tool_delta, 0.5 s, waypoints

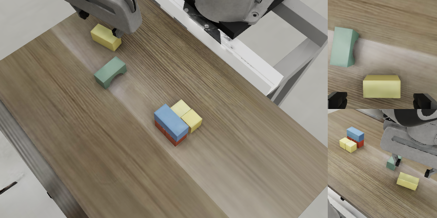R -131 490 440, 3 100 1, -83 2 56, 77. Camera 558, 0 90 44, 100 1 0

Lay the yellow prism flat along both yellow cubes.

R496501520498504499501
